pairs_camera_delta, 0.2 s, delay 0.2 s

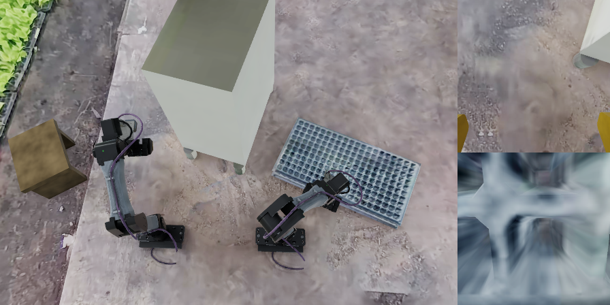R 381 189 1437, 18 18 97, 88 41 -24, 93. L -354 -26 1310, 10 -8 99, 99 -3 -10, 93. Camera 1463, -11 -39 -91

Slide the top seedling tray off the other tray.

R: position x=+36 y=-50 z=-13 rotation rx=+2.2 ry=+3.2 rz=+0.1
